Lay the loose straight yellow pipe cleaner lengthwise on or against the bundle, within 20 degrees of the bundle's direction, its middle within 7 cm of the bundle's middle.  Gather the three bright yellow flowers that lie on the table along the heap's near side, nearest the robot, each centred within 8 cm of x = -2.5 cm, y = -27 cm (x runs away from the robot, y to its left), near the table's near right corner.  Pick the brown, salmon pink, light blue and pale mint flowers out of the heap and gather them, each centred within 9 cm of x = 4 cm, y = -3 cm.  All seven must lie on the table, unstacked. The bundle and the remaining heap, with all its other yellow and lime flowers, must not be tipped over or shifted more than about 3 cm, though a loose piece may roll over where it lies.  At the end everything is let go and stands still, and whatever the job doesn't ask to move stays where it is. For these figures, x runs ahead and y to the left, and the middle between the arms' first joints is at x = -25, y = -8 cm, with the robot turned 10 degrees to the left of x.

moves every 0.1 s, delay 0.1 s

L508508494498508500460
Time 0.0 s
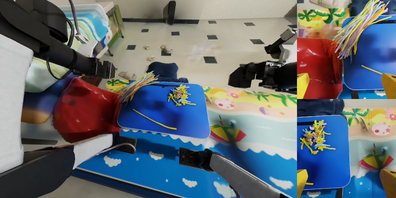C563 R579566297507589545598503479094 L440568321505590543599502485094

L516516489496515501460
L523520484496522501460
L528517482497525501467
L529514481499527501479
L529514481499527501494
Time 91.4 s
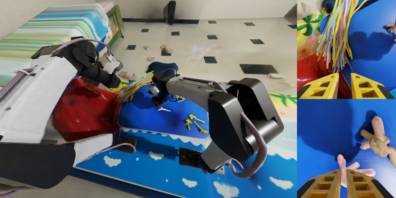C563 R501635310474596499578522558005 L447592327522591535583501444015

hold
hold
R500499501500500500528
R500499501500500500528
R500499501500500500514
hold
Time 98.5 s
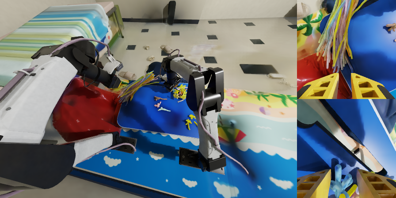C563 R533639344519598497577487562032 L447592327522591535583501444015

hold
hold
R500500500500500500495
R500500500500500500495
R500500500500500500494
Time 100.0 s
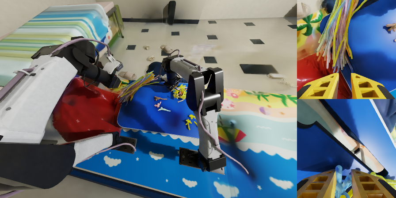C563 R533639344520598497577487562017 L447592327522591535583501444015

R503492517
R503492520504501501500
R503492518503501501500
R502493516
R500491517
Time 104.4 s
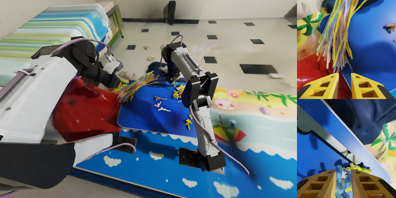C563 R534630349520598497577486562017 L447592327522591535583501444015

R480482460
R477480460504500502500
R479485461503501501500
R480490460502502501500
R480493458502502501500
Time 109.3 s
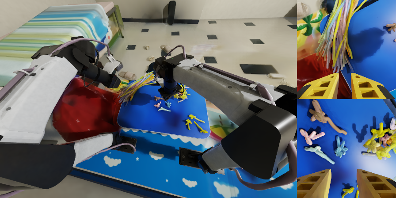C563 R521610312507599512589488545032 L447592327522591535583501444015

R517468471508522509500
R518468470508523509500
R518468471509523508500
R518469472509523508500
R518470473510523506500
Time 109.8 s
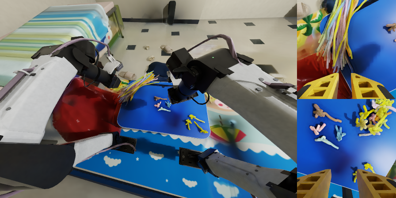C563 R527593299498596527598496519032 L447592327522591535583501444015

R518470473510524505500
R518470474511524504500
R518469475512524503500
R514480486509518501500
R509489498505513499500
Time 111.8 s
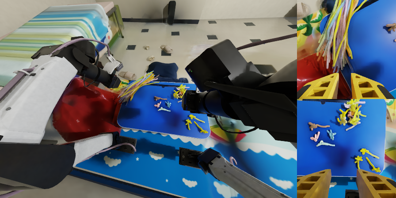C563 R534579287504591542599502487032 L447592327522591535583501444015

hold
hold
hold
hold
hold
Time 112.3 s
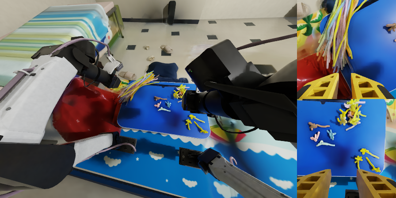C563 R534579287504591542599502487032 L447592327522591535583501444015

done
